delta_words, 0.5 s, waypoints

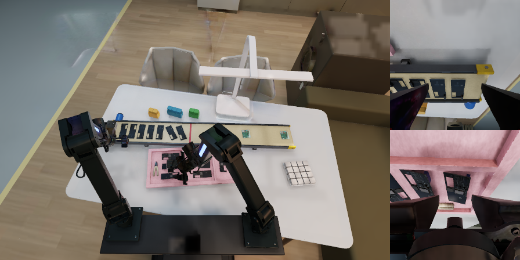R -99 1039 412, -64 77 -5, 9 1 -100, 46. L -402 957 546, 1 91 42, -100 0 2, 80. Camera 1073, 0 84 55, 100 0 0

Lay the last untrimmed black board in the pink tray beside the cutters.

R right 115 up 66 away 38 tipnear 2 cw 21 tipright 11 open 34 L right 0 tipaway 0 open 1
